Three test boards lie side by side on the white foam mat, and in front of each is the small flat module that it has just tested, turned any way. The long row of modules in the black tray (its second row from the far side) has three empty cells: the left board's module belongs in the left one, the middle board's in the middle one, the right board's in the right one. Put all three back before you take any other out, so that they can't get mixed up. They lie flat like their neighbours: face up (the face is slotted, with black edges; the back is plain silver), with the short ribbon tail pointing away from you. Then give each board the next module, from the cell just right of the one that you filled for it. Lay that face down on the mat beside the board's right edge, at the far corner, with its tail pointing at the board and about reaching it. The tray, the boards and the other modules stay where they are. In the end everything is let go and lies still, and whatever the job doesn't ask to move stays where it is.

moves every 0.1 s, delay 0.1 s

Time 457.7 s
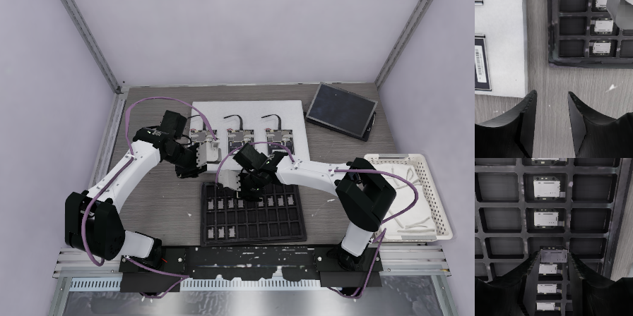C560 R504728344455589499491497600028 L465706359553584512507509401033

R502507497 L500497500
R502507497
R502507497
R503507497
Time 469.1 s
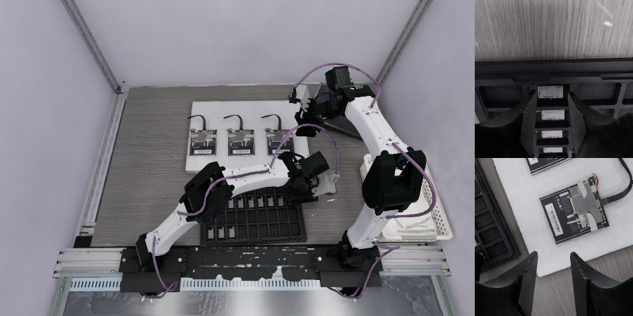C560 R545693391434571522533501595032 L546734345534594502505500400033

L499505500
L500503500
hold
hold
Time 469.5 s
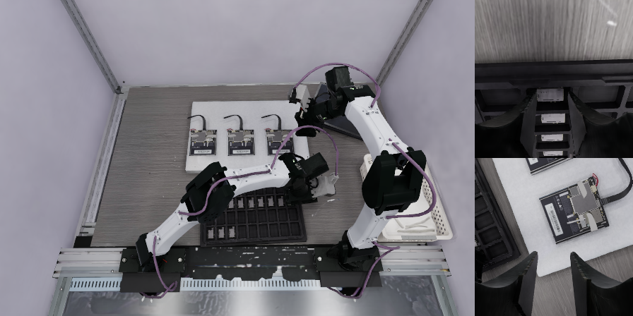C560 R545693391434571522533501595032 L545736345533594501505500400033

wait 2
R500499500500500500509 L500501500499500501492
R500500500500500500509 L500501500499500501492
R500500500500500500506 L500501500499500501484
L500501501500500500486
L500501501500500500487
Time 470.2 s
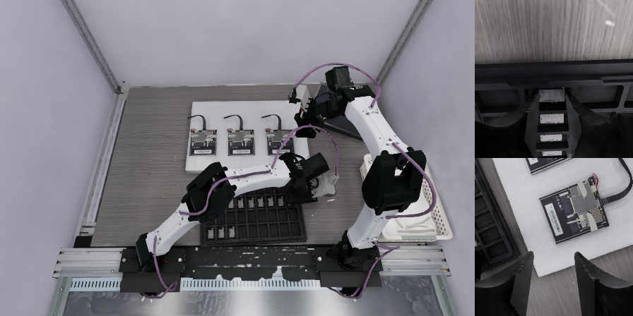C560 R545693391434571522533501595041 L545736344533594500505498400028

L500501501500500500492
L500501500500500500492
R498498499499502502500 L503483501502500496492
R496497498498505505500 L506465503503500493490
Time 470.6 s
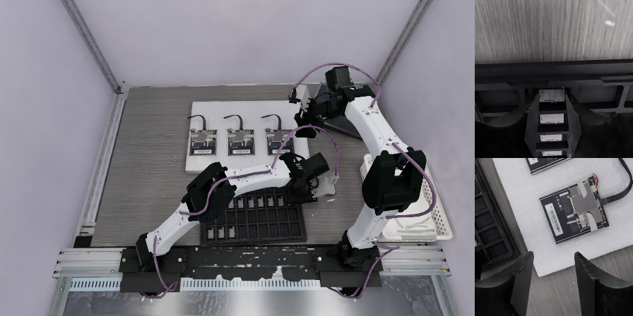C560 R545693391434571522533501594041 L545736344533595500505498400028

R492494496496510511500 L507457504504500491490
R489490493494515517500 L508448504505500489490
R483482492492520525500 L509441504506500487490
R477477492490523531500 L509436504506500486490
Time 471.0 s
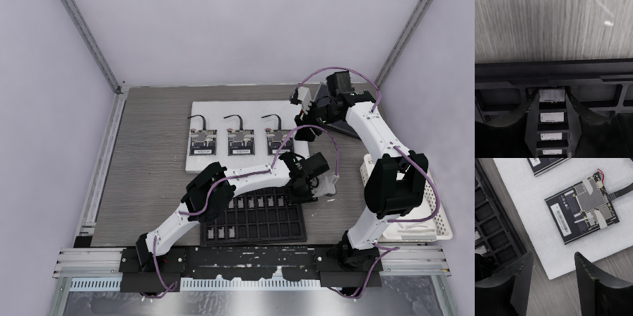C560 R544695388432569525542509590041 L546734344534594501505499400028

R473474493487523536500 L504440505505499486490
R471472494485521540500 L498449506504498487490
R470472495482517542500 L487451509504494482490
R470471495480514543500 L477450514503491477490
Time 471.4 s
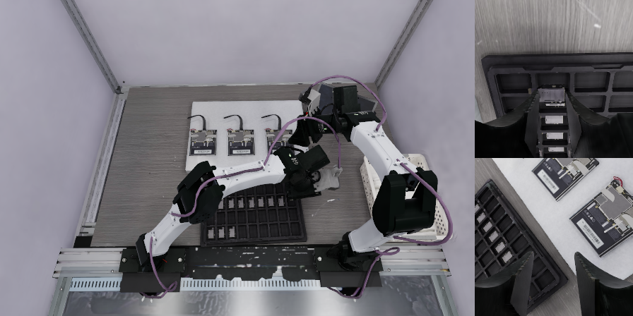C560 R539693383422552534557535575041 L547724345542591504505502400028

R469469494479509543500 L468441521505486466490
R469467492478506543500 L470428529507482455490
R469465491477501542500 L471423531510482447490
R470464489476497541500 L475420531513483443490
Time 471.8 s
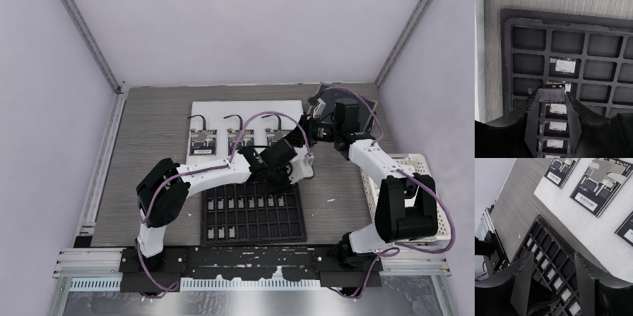C560 R532691381412530537547571552041 L530717349557581513520502402028

R467464487475491538500 L475421531517486442490
R465470484472486536500 L473421529520488443490
R464475484472484531500 L469418529524492444490
R465477483475484526500 L465413529528494444490
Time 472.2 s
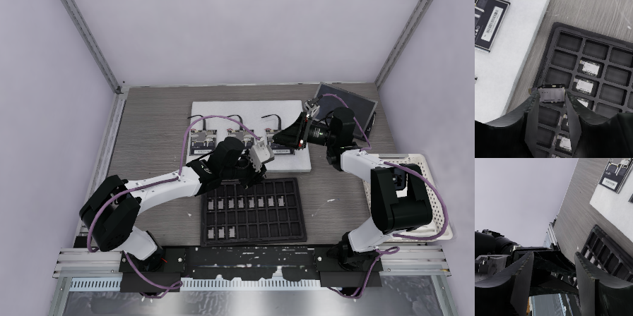C560 R524685378405506530515594529041 L516706358582547534538500408028

R469477486481486520500 L466412526532497449490
R472479488487489515500 L468413522534499453490
R479483493492493510500 L479420514532501461490
R484487498497496507500 L487431510529502469490
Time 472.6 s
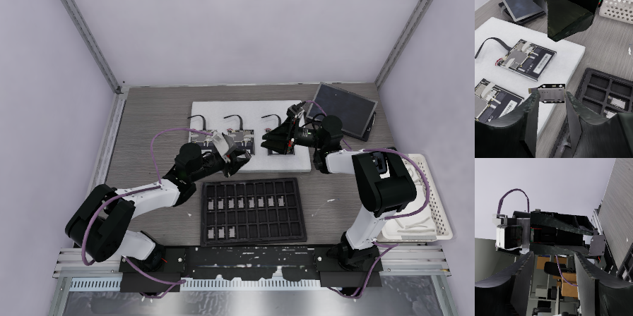C560 R515681374402494518495600508041 L504692369587503549549503413028

R489490502500498504500 L496449502521503479490
R492494505501499503500 L500461497515503485490
R494495506 L500469494510503490490
R494496507 L499476494507502493490
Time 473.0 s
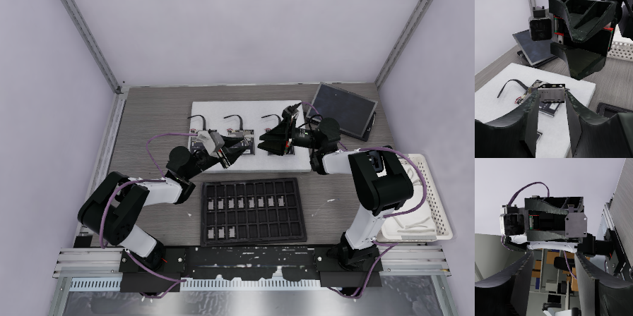C560 R513679372402491515492600504041 L504683373586480546549509413028

R494496506503500502500 L498480494505501494490
R494496506503500501500 L498483495504501495490
R495497505 L498484496504501495490
R497497503 L498485496503501496490
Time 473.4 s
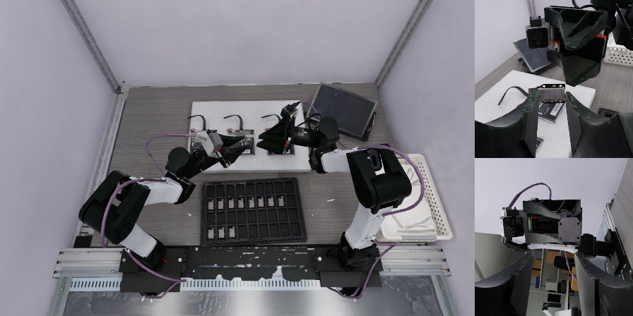C560 R512679373402490514491599506041 L504681372586476545548510413028

R498499503 L498487496503500496490
R499501502 L498491497
R500501502 L498492498
L498495498
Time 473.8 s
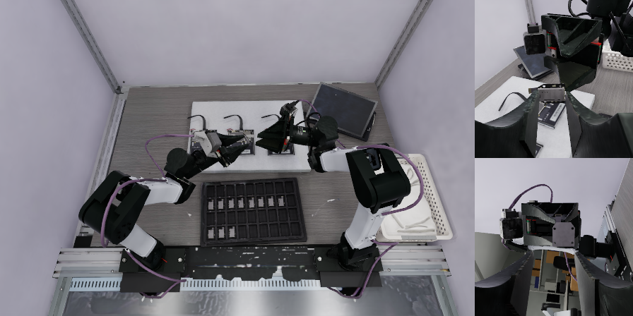C560 R511678373402489515490599506041 L504678372586473543547511413028

L499497498
hold
hold
L500504500
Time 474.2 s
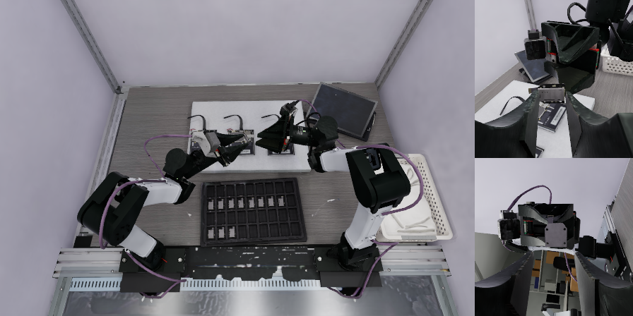C560 R511678374402489515490599507041 L504676371586471543548512413028

L499504500
L499504500
L500503501
L500502501
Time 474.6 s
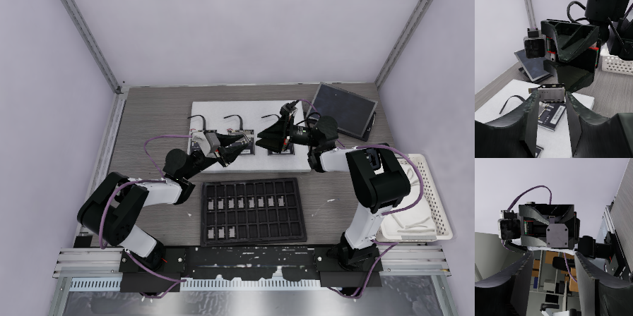C560 R511678374402489515490599507041 L504677371586472543548511413028

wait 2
R496501500
R493501501
R489501501
R487501500
R487502500500500500500
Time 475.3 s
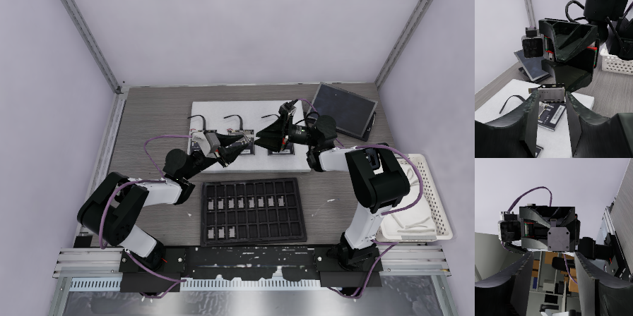C560 R509678374402489514490599508041 L504677371586472543548511413028

R488502501
R491502501
R491502501
R491502501
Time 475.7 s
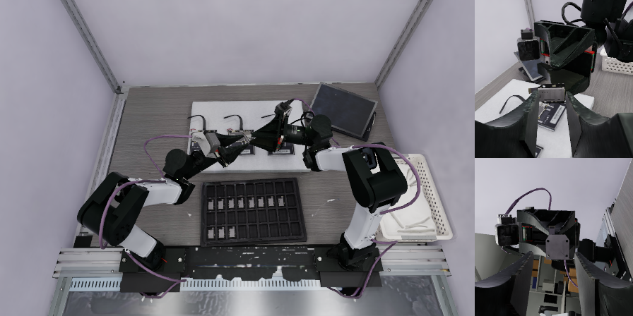C560 R507678374402489515490599508041 L504677371586472543548511413028

R491502501
R493502500
R496502500
R498502499
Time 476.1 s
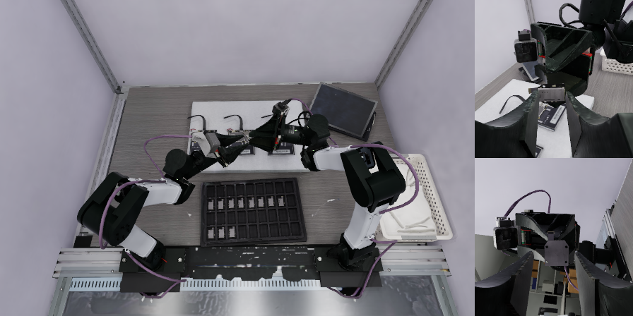C560 R505678374402489515490599508041 L504677371586472543548511413028

R498502499
R498502499
R498502499
R498501499
hold
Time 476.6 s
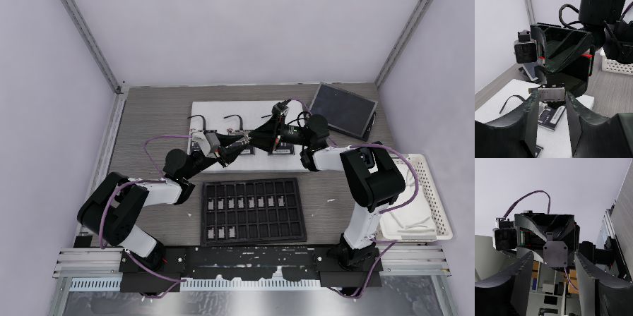C560 R505678374402489515490599508041 L504677371586472543548511413028

hold
R500500500500500500492
R500500500500500500492
R500500500500500500484
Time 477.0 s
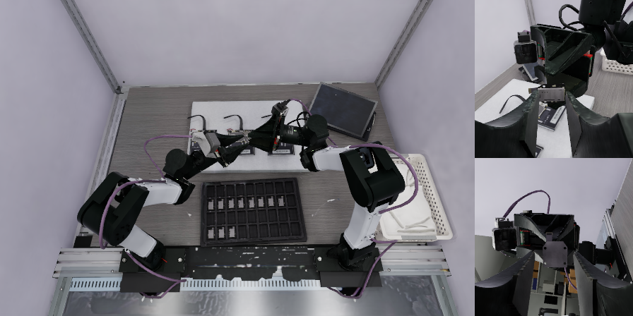C560 R504678374402489515490599508036 L504677371586472543548511413028

R500500500501500500484
R500500500500500500484
R501499500501500500490
R500499500501500500492
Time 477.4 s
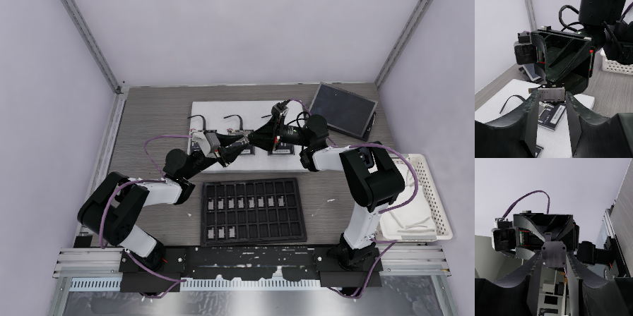C560 R504679374402490515491599507024 L504677371586472543548511413028

R501499500501500500492
hold
hold
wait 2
L500500500499500501514
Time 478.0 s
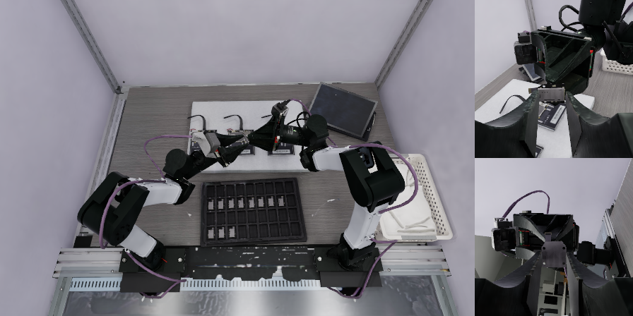C560 R504679374402490515491599508024 L504677371586472543548511413028

L500500500499500501506
hold
L500496499
L500493499
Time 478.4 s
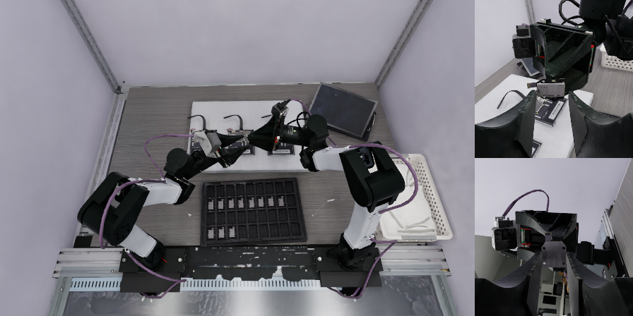C560 R504679374402490515491599508024 L504679371586474544547509412034

L500492499503500498500
L500492499503500498500
L495492496503500498500
L491492494503500498500
R503499499 L483492490
R505500499 L477496485
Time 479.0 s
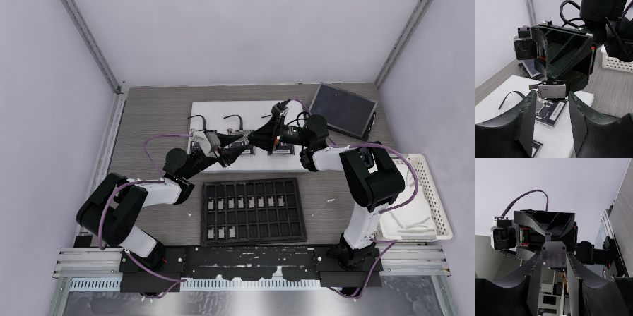C560 R504679374402490515491599508024 L503677371586473544548510413033

R508502501502502498490 L485505484498502502500
R510504504505503496490 L497511484494503505500
R518510511512506490490 L511524482487504513500
R524514515519509485490 L518539481481504520500
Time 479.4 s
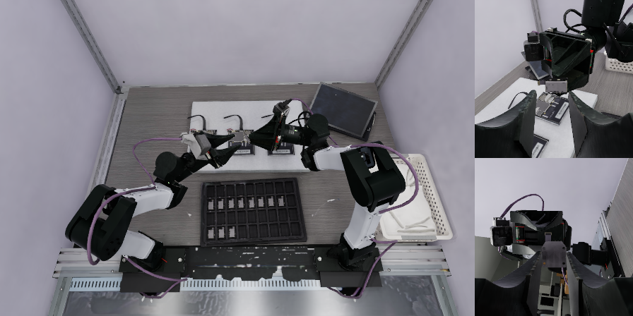C560 R506680376402491517493599511024 L498674368585472545550512414033

R531518522527510478490 L526552477476505529500
R535522526532511473490 L529560478473504536500
R536528529534508468490 L529567479473504543500
R536535529534505464490 L526574476474504547500
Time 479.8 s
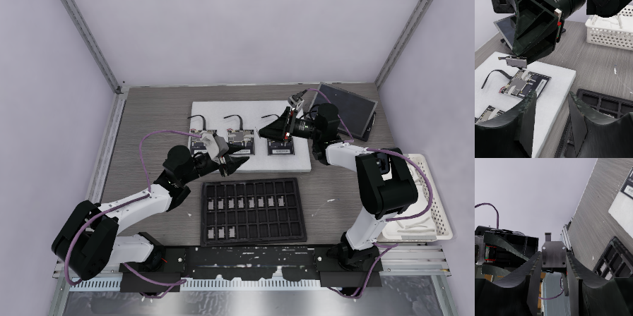C560 R515683384404503527513593535024 L506681361591498542542507410033

R536540528532501461490 L521578474477506551500
R536543527530497459490 L518583473480508553500
R536545524528492458490 L513581472483511554500
R537550524525488457490 L510575470486513552500
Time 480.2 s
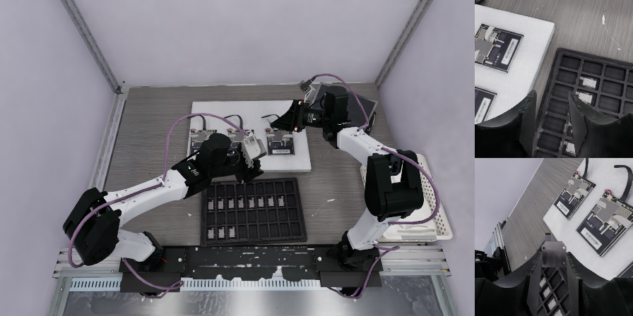C560 R526688395410524537543565562024 L518695355585543532533506406033

R538557523521482457490 L506567470489514548500
R539560520518479457490 L502562471491515545500
R539558518517473460490 L495559475491513538500
R540554515515469462490 L490555479492510532500
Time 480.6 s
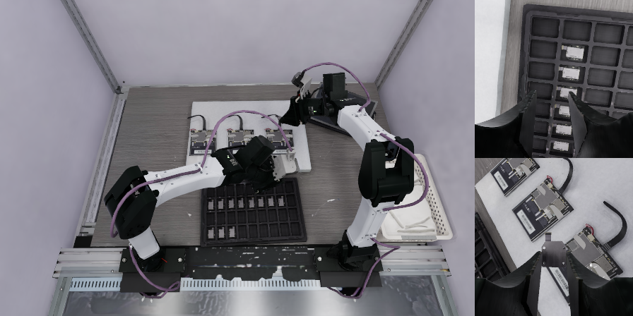C560 R535698407419548535551526582024 L525712349562577516516508402033

R539551513513464465490 L485548484492506524500
R539550511511461468490 L486541487493504518500
R535550503506462473490 L490529491494503512500
R531550497501464478490 L494522492495503508500
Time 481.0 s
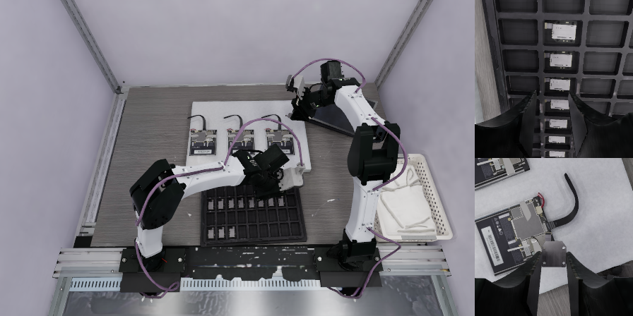C560 R545709418430567524528495596024 L522724346544590508509504401033

R522547487495472485490 L497514493496502506500
R515542483492479490490 L499510494497502504500
R508533478490487494490 L499509494497502503500
R505524480490492497490 L499509493497502503500
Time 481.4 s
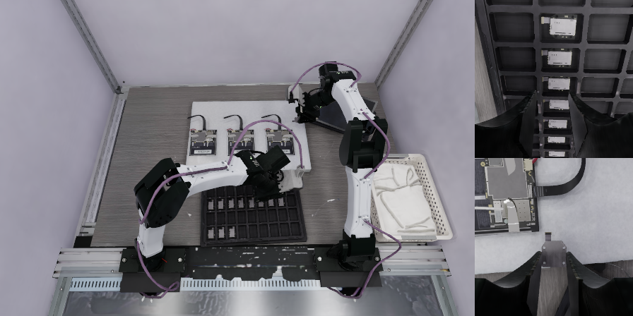C560 R552721421438577509502489599024 L521726346541591507509504400033

R502515483492496499490 L499509493497502503500
R501511486493498500490 L499509493497502503500
R500509487493499500490 L499508493497502503500
R500509487493500500490 L500506494498501502500
